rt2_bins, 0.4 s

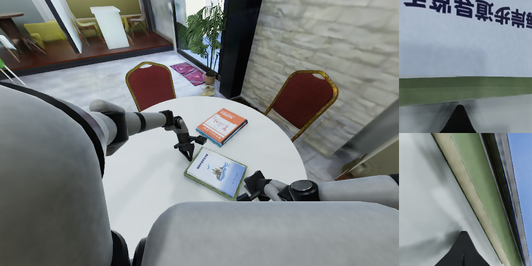R 311 -133 14, 42 29 -86, 71 48 51, 0. L 444 110 13, -53 -24 -81, -80 44 40, 0. Base. Camera 64 60 590, 69 0 -72, 0 -100 0

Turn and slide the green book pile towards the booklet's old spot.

0 129 127 126 128 128 128 255 130 127 128 128 127 128 255 128 128 128
